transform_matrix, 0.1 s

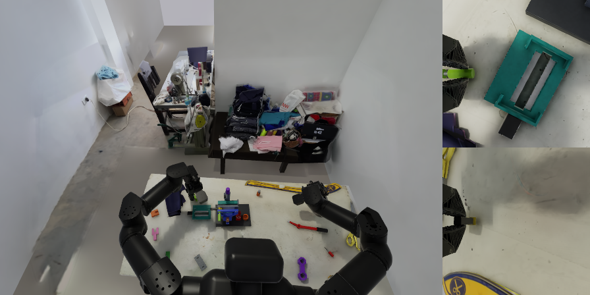R 500 -493 40, 7 -60 -80, 99 10 1, 10. L 501 246 17, 0 0 -100, -54 84 0, 12. Camera -62 75 1182, 63 3 -77, 7 -100 1
right matrix: -0.079 0.995 0.067 0.500 0.794 0.104 -0.599 -0.493 -0.603 0.006 -0.798 0.040; gripper: 0.010
left matrix: -0.839 -0.545 0.004 0.501 -0.545 0.839 -0.001 0.246 -0.003 -0.002 -1.000 0.017; gripper: 0.012

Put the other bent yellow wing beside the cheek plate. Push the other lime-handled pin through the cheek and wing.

right matrix: -0.080 0.995 0.067 0.500 0.794 0.105 -0.599 -0.493 -0.603 0.005 -0.798 0.040; gripper: 0.000
left matrix: -0.839 -0.545 0.001 0.501 -0.545 0.839 0.008 0.247 -0.005 0.006 -1.000 0.016; gripper: 0.000
